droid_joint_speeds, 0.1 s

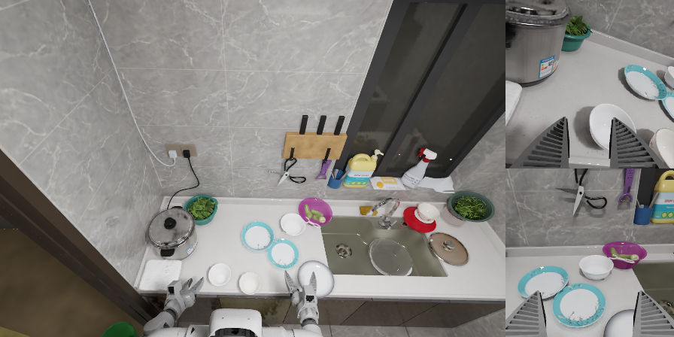R joints -128 4 8 -162 6 -18 5, 333 -266 263, 92 -2 -39, -3 -100 -1, 119. L joints 109 -4 -23 -159 -28 54 -14, 328 229 168, 77 -23 -60, -3 -95 32, 56. Camera -116 -33 1420, 70 -1 -71, 1 -100 2

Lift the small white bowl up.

[0.00, 0.00, 0.00, 0.00, 0.00, 0.00, 0.00, 0.01, -0.48, 0.21, 0.20, 0.63, -0.08, 0.12, 0.15, 0.64]
